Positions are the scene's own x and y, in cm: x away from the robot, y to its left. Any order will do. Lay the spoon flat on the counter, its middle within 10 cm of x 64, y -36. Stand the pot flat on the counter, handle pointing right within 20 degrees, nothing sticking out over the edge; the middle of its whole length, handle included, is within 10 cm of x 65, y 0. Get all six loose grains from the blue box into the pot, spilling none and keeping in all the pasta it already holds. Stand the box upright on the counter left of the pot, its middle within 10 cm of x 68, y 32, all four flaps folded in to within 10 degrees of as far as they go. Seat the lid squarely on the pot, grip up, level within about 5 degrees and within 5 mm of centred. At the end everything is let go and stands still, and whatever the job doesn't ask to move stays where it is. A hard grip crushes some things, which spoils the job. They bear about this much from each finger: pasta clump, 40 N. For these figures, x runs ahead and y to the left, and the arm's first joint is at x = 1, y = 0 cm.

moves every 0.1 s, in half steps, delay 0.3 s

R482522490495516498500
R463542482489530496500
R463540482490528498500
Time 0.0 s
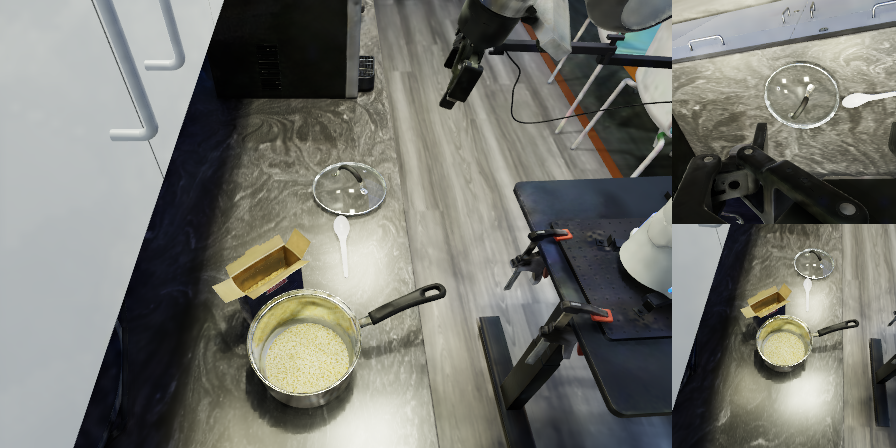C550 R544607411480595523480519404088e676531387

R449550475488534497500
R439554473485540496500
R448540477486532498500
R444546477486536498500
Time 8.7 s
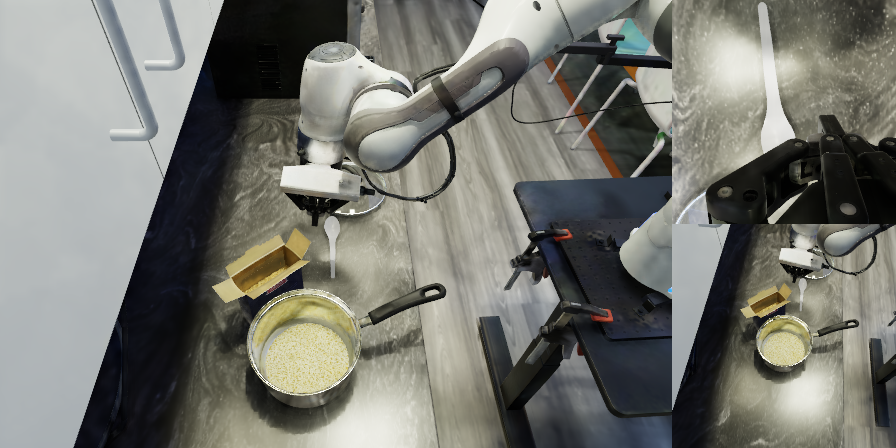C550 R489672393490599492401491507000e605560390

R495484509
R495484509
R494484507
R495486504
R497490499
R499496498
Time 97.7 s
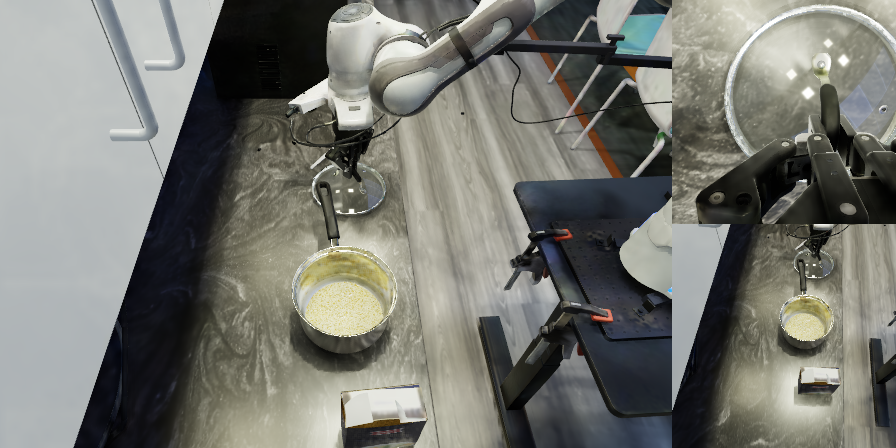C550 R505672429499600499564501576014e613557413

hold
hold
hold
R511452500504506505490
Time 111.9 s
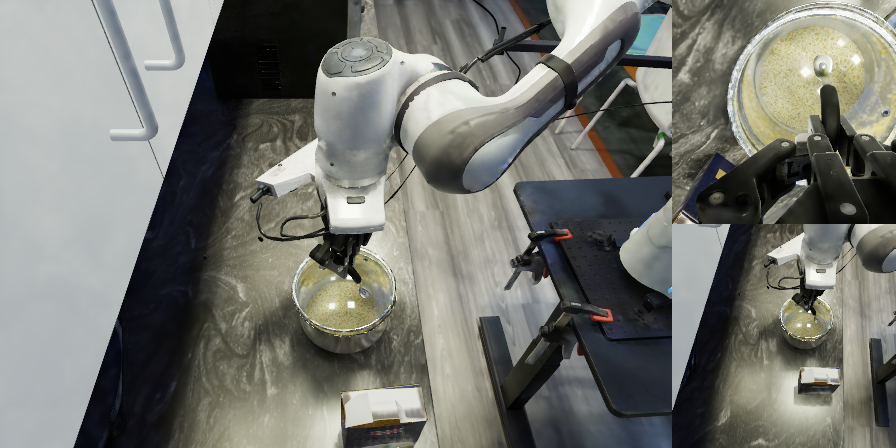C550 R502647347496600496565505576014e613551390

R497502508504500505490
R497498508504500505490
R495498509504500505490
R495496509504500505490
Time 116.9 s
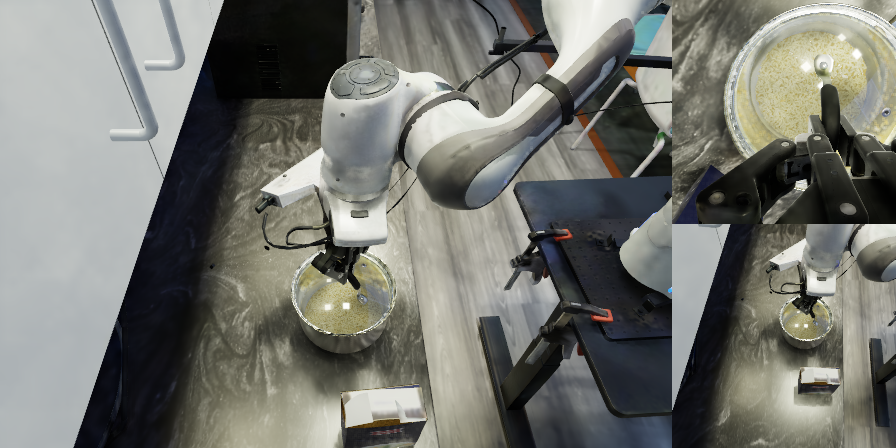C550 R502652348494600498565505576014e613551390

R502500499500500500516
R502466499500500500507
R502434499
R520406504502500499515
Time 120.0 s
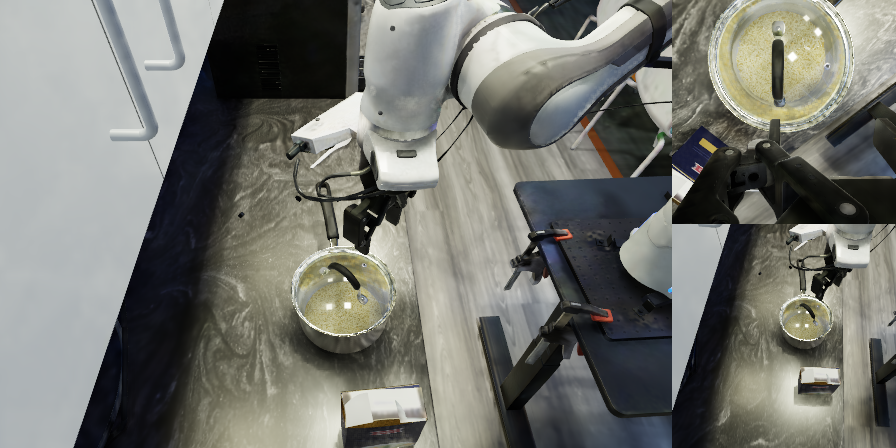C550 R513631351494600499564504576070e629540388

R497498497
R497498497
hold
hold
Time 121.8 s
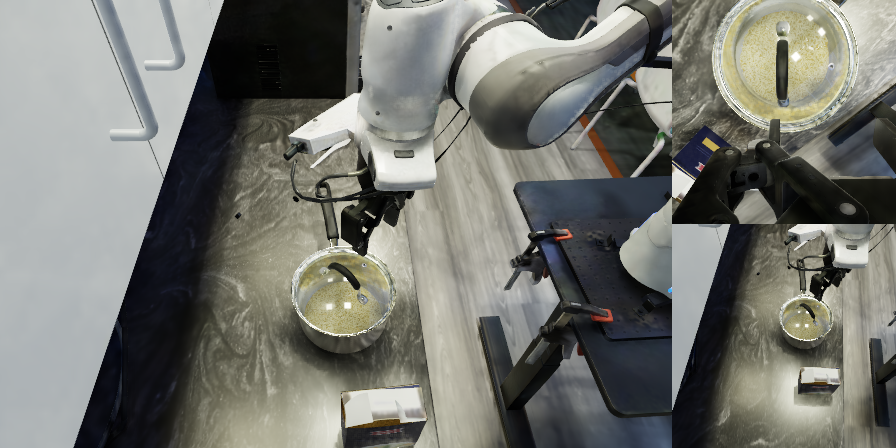C550 R513631350494600498564505576070e628541388

done
